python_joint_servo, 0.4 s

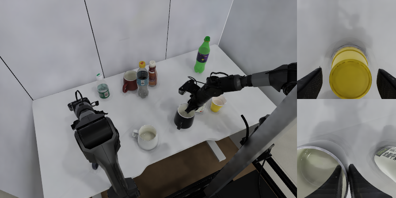R joints 45 90 -49 -11 38 28, 249 -106 114, 28 12 -95, 40 -92 0, 8. L joints 6 102 -59 0 35 0, 365 349 79, 25 3 -97, 13 -99 1, 69. Camera -176 293 921, 54 -24 -81, -40 -92 0
right.servo_j([0.786, 1.576, -0.859, -0.199, 0.663, 0.488])
right.gripper.move(0.008)
left.servo_j([0.105, 1.776, -1.029, -0.008, 0.616, 0.002])
left.gripper.move(0.069)

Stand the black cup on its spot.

right.servo_j([0.776, 1.552, -0.722, -0.297, 0.561, 0.648])
right.gripper.move(0.000)
left.gripper.move(0.070)
